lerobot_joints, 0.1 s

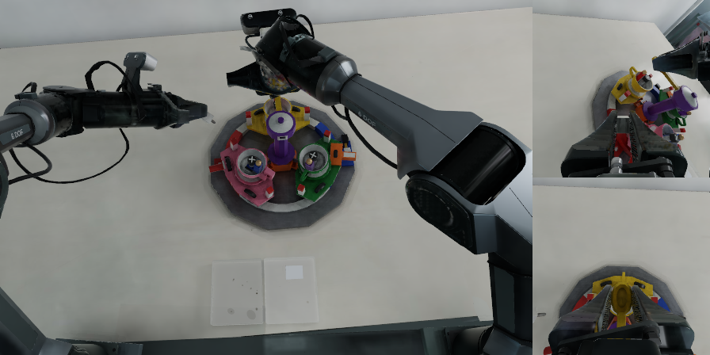R joints 39 126 -109 -20 56 45, 456 -15 143, 49 3 -87, 6 -100 0, 26. L joints 6 117 -65 -80 53 86, 421 130 125, 34 -77 -54, -58 -62 52, 16. Camera 2 0 695, 43 2 -90, -4 -100 -4
{"right_j1.pos": 38.8, "right_j2.pos": 126.4, "right_j3.pos": -109.1, "right_j4.pos": -20.2, "right_j5.pos": 56.4, "right_j6.pos": 44.5, "right_grip.pos": 26, "left_j1.pos": 5.8, "left_j2.pos": 117.0, "left_j3.pos": -65.3, "left_j4.pos": -80.3, "left_j5.pos": 52.6, "left_j6.pos": 85.7, "left_grip.pos": 16}

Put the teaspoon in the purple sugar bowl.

{"right_j1.pos": 40.2, "right_j2.pos": 123.2, "right_j3.pos": -103.2, "right_j4.pos": -21.4, "right_j5.pos": 54.3, "right_j6.pos": 47.4, "right_grip.pos": 0, "left_j1.pos": 5.8, "left_j2.pos": 117.0, "left_j3.pos": -65.3, "left_j4.pos": -80.3, "left_j5.pos": 52.6, "left_j6.pos": 85.7, "left_grip.pos": 0}
